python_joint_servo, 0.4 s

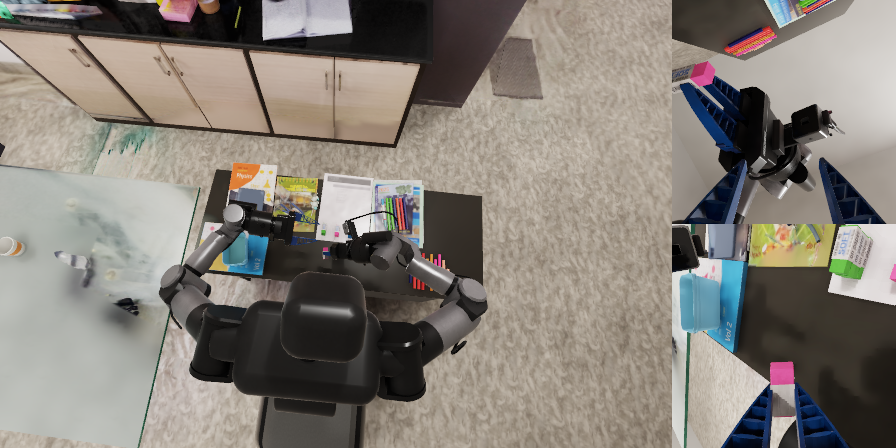R joints -41 -59 53 -116 -81 45 -49, 296 -4 131, 5 71 -70, 22 -70 -68, 16. L joints -28 49 -30 -86 134 64 26, 352 45 221, -1 -98 -21, 92 -9 37, 55. Camera 63 -47 1266, 30 2 -95, 10 -100 1
right.servo_j([-0.718, -1.026, 0.932, -2.033, -1.408, 0.785, -0.852])
right.gripper.move(0.016)
left.servo_j([-0.497, 0.851, -0.521, -1.509, 2.341, 1.118, 0.456])
left.gripper.move(0.055)

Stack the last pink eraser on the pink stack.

right.servo_j([-0.492, -1.010, 0.717, -1.849, -1.964, 0.715, -1.551])
right.gripper.move(0.001)
left.servo_j([-0.499, 0.853, -0.521, -1.510, 2.341, 1.117, 0.453])
left.gripper.move(0.054)
